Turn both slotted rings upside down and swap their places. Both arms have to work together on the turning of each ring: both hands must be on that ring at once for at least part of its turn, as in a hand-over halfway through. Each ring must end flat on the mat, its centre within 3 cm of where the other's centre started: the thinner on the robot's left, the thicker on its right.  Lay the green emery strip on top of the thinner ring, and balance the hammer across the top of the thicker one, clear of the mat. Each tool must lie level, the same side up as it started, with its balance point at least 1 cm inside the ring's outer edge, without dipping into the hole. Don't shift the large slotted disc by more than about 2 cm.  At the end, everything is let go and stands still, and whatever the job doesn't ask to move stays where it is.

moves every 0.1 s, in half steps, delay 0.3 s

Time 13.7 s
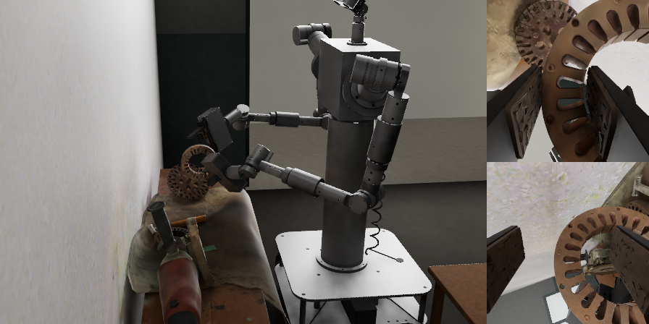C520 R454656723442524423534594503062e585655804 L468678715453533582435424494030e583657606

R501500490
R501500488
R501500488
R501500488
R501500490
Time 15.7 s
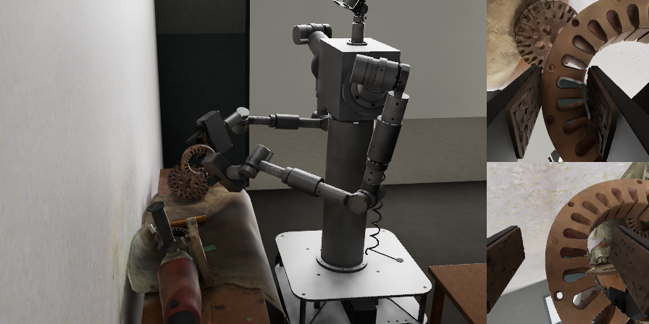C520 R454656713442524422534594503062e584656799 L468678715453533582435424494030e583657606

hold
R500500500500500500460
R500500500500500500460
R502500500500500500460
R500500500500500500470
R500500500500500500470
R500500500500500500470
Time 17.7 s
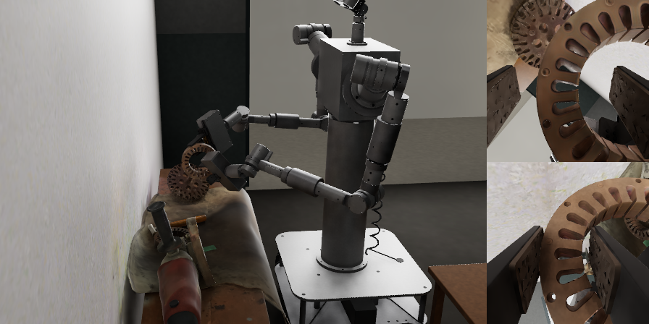C520 R455656713442525423535594505031e584656798 L468676715453532582437423494065e582657605

L502502480
L502490478
L503478468
L504470458
L505466450
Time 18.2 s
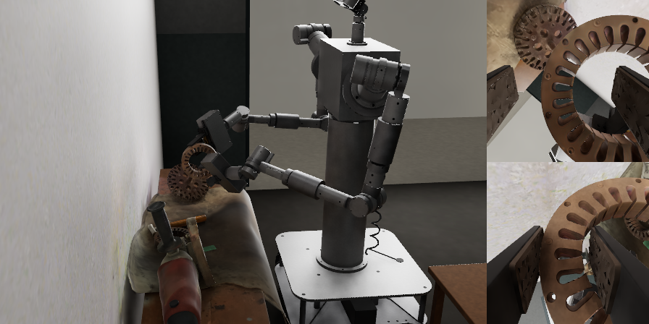C520 R455656713442525423535594505031e584656798 L469675709453532582436423494067e582656598

L503482470
L501498492
hold
hold
hold
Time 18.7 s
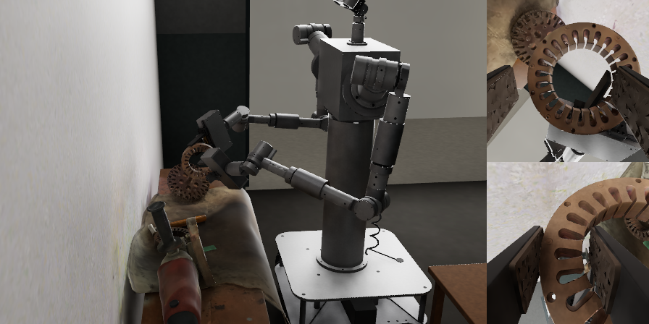C520 R455656713442525423535594505031e584656798 L469668700452532582437423493067e584656593

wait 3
L502508504496504504500e494500499
L503530510478514514500e478498502
L503556514459526524500e457498504
L499576514442536532500e439494508
L490590501430544539500e425490510
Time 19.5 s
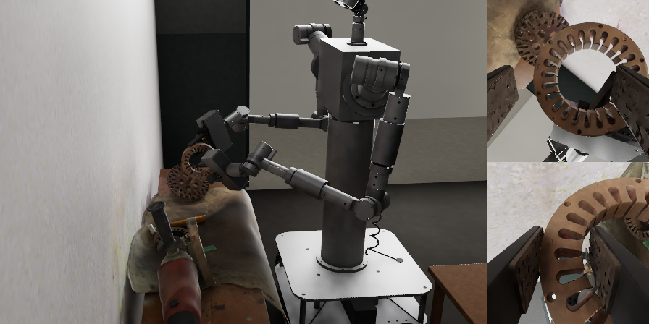C520 R455656713442525423535594505031e584656798 L469671701454534582438422498067e582656593

L476592479421550542500e416484513
L460584456415554544500e410480517
L446568436415554542500e412474519
L434544423418550536500e416470519
L430520416425544528500e424470520
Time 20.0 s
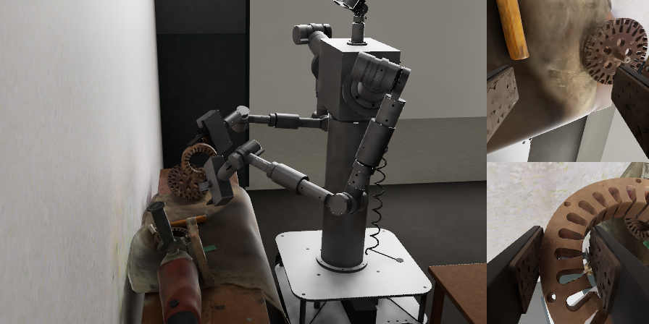C520 R455656713442525423535594505031e584656798 L467694699467569564480428567067e565653596

L434500423435536523500e438472518
L448488440452524517500e454478513
L467488464471514509500e473486507
L487494489490506503500e490494503
hold
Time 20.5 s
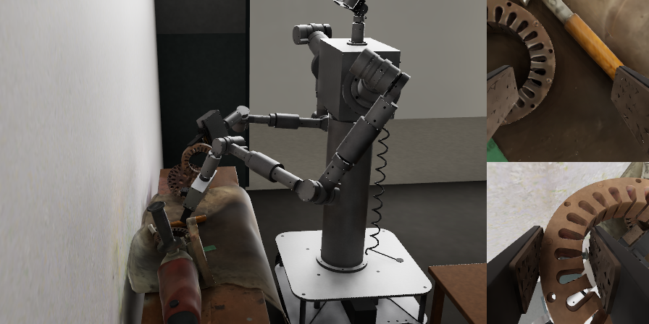C520 R455656713442525423535594505031e584656798 L450703677461590518530494595067e546646600

hold
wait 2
L496512502500500500494
L492522503500500500494
L491526505
L493520505
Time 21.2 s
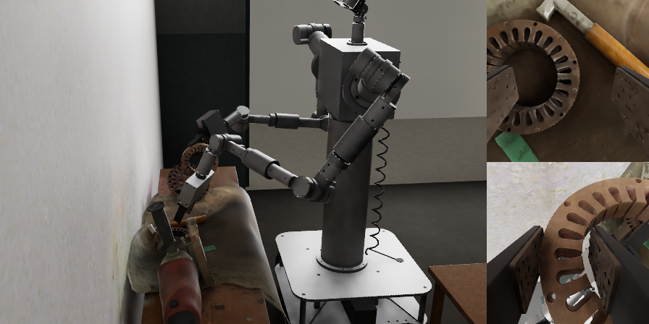C520 R455656713442525423535594505031e584656798 L448703675460591515533499594065e543645601

L496518504
L496520502
L496518502
L496516502
L498514502
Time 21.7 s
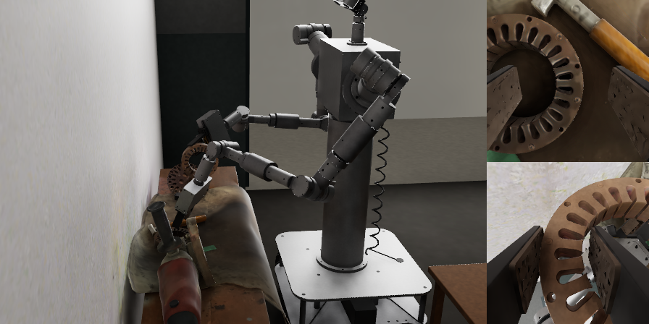C520 R455656713442525423535594505031e584656798 L446709676460591514533499595062e543645603

L498514500
L500512500
L500512502
L500512500
L500510500
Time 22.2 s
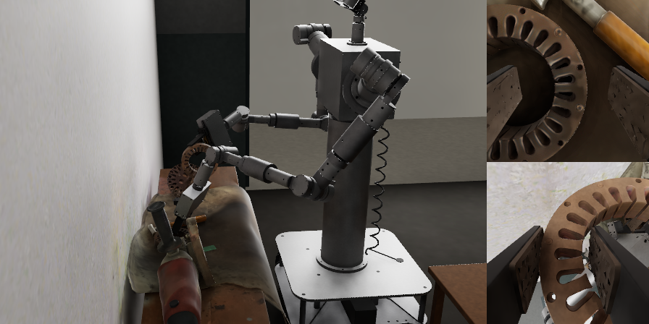C520 R455656713442525423535594505031e584656798 L445713676460591514533499595062e543645604

L500508500
L500508500
L500508500
L500506500
L500504500
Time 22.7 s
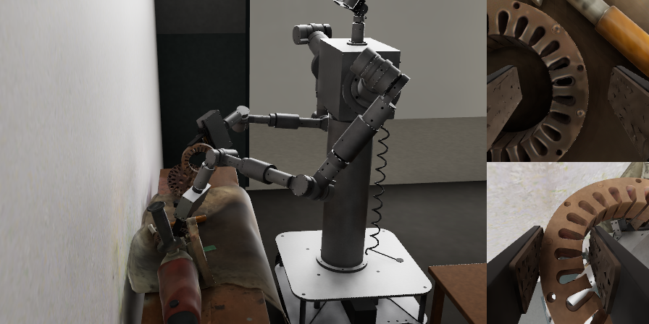C520 R455656713442525423535594505031e584656798 L445715676460591515533499594062e543645604

L500506500
L500506502
L500504500
L500504500
L500504500
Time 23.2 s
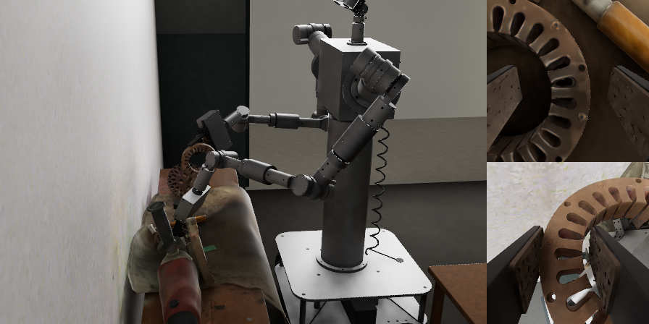C520 R455656713442525423535594505031e584656798 L445717676460590515533499594062e543645604

L500504500
L500506500
L500506500
L500504500
L500504500
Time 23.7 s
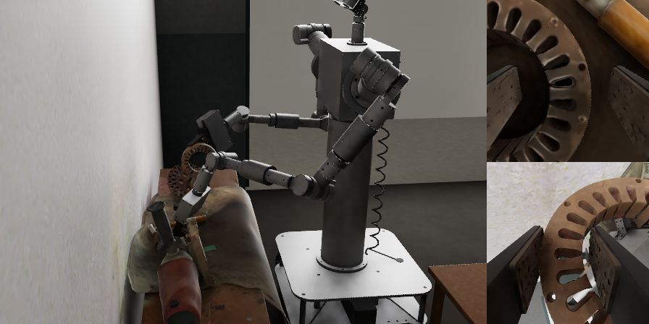C520 R455656713442525423535594505031e584656798 L445718677460590515533499594062e543645605

hold
hold
hold
hold
hold
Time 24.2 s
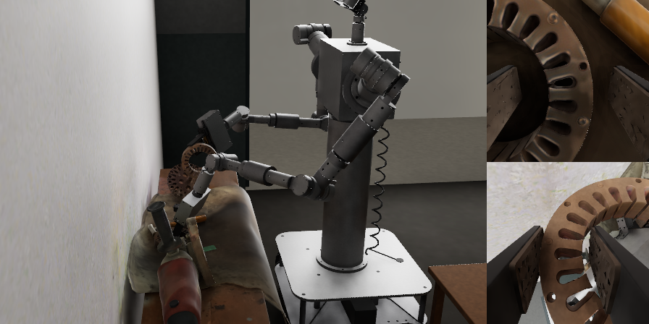C520 R455656713442525423535594505031e584656798 L445719676460590515533499594062e543645605

L500500500500500500460
L500502500500500500460
L502500500500500500460
L502500500500500500470
L500500500500500500471
L500500500500500500471
L498496502
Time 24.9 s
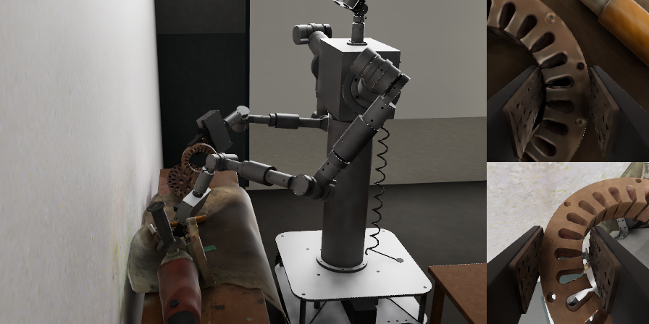C520 R455656713442525423535594505031e584656798 L445719677460590515533499594031e543645605

L496490502
L496474502
L498460502502498500490
L502450496510494499490
L505440490514494499490
L514446481522490498490
L520450478528486497490
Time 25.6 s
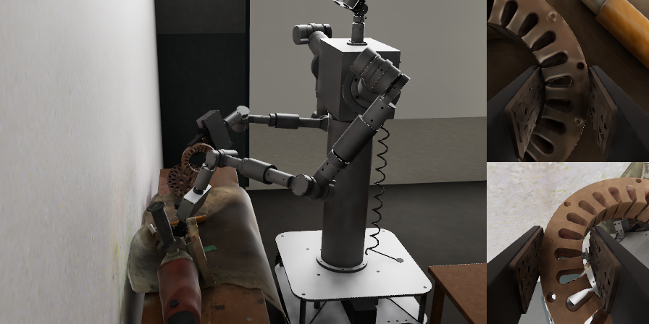C520 R455656713442525423535594505031e584656798 L446713676462591516530496595030e545645603

L525454474531484495490
L525454474533484495490
L525456474533484495490
L525456474533484495490
L523454474533482495490
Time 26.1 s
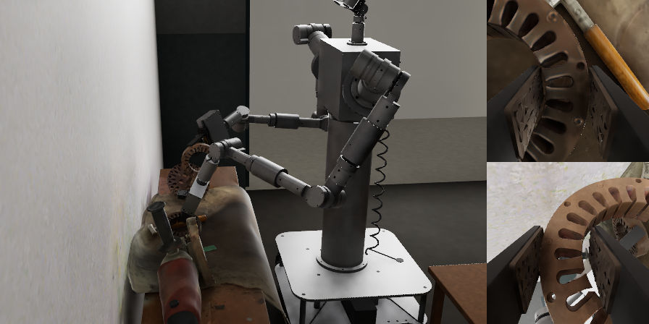C520 R455656713442525423535594505031e584656798 L452699671462586534517470594030e555649594

L523452474533482495490
L525452474535484496490
L525454474535484496490
L523454474533482495490
L525452474533482493490
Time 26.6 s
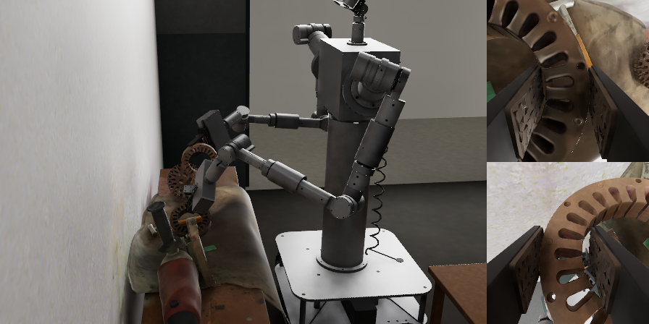C520 R455656713442525423535594505031e584656798 L458686664459574553500442581030e570653589

L525452474533484495490
L523452476535484496490
L525452476535482496490
L525452474533482495490
L525452474533482493490
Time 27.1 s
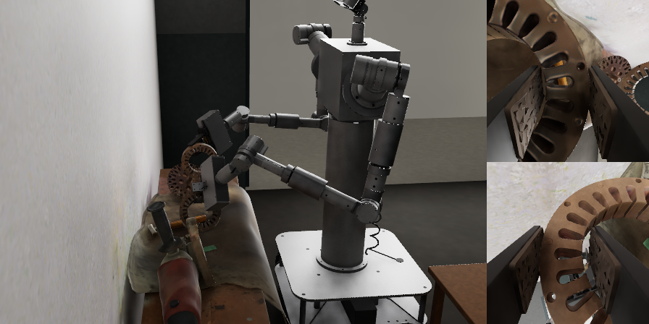C520 R455656713442525423535594505031e584656798 L464674657452557567485420558030e586655589

L523452474535482494490
L523450474535482496490
L525450474535482496490
L525450474535482494490
L525452474535484494490
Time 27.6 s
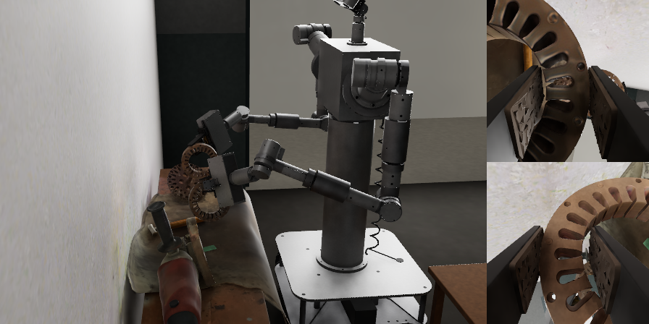C520 R455656713442525423535594505031e584656798 L470662651444540572475408531030e600656593

L520456478533484495490
L518458480529484495490
L514470485521490496490e535488494
L509480491514494497490e525490474
L505490494506496499490
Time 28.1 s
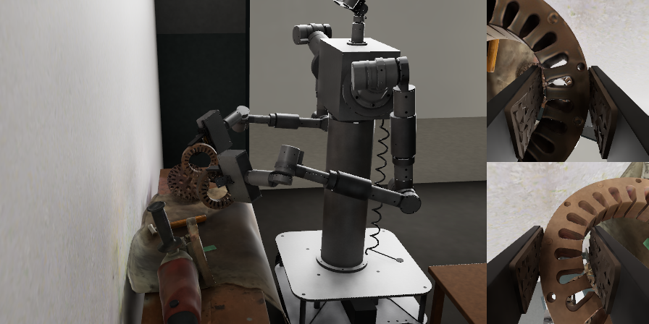C520 R455656713442525423535594505031e584656798 L476650644433521571468405498030e614654601

L502496498
hold
L500496502
L500494502
L498494500
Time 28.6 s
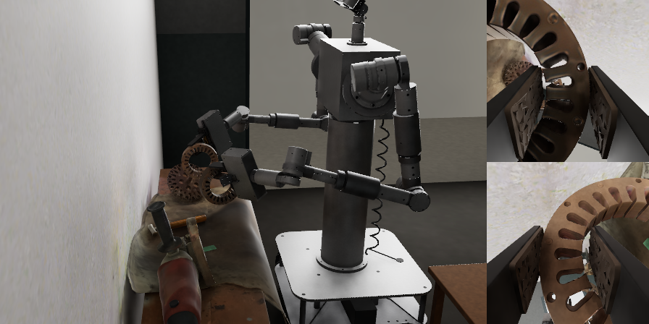C520 R455656713442525423535594505031e584656798 L478647642430517570467406490029e619652601

hold
hold
hold
hold
R501506488502498500490e494500497
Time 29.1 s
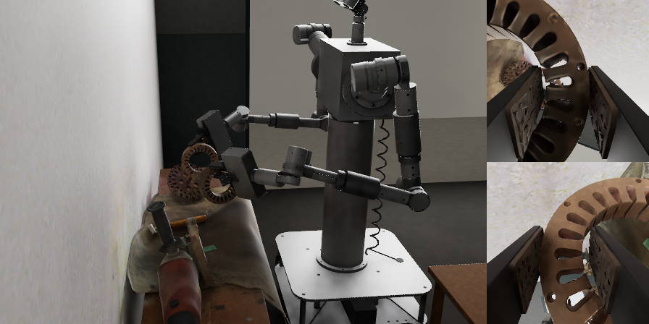C520 R455656713442525423535594505031e583656798 L477646642430516570467406489029e619652601

R500522458511490507490e479504494
R502542420522480516490e457506488
R508560388534472524490e438506481
R514576367543464533490e422504476
R521586355550456541490e411500471
R523594358557452548490e403494466
R519600373561448555490e399486461
